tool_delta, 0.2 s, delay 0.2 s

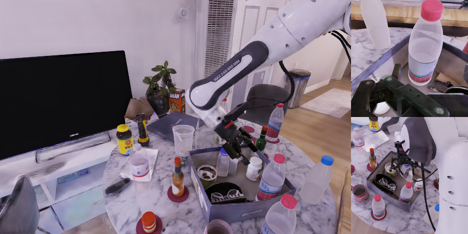R 271 415 477, 63 57 -52, -64 1 -77, 88. Camera 600, -1 46 89, 100 2 0

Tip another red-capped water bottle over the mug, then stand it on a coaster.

R493501511500498499499
